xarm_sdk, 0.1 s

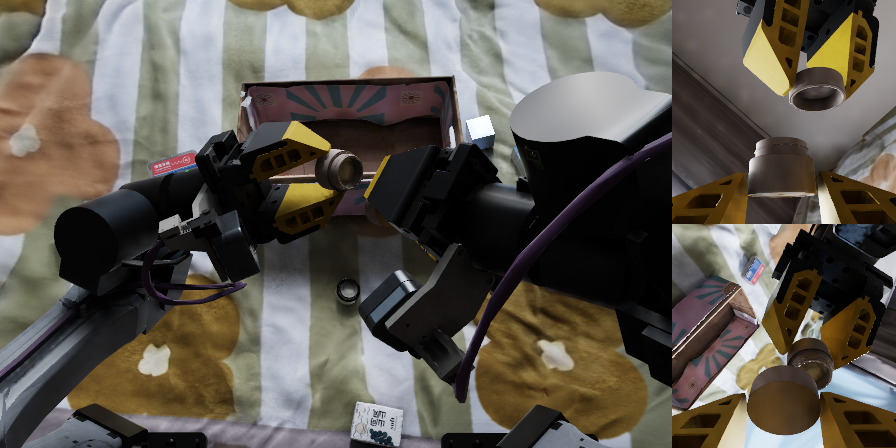R 177 -54 449, 45 63 -63, 19 62 76, 32. L 217 0 424, 4 -93 38, -57 -33 -75, 32. Camera -8 -4 865, 38 -1 -93, 0 -100 1
right.set_servo_cartesian([177.5, -54.5, 449.3, 129.8, 9.3, 151.7])
right.set_gripper_position(297)
left.set_servo_cartesian([216.9, 0.1, 423.6, -63.3, -32.8, 167.0])
left.set_gripper_position(295)

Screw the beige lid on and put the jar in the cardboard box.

right.set_servo_cartesian([186.7, -41.5, 465.0, 125.3, 10.4, 153.5])
right.set_gripper_position(205)
left.set_servo_cartesian([217.0, 0.1, 423.3, -63.3, -32.9, 167.0])
left.set_gripper_position(0)
